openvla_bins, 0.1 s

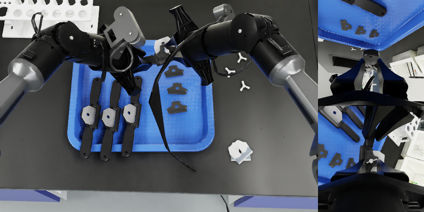R 30 -119 788, -56 1 83, -41 -87 -26, 22. L -35 -97 798, 66 1 75, -42 -83 38, 23. Camera 846, 0 -35 -94

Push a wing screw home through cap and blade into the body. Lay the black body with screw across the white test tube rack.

127 128 129 128 128 128 44 128 128 128 128 128 128 0
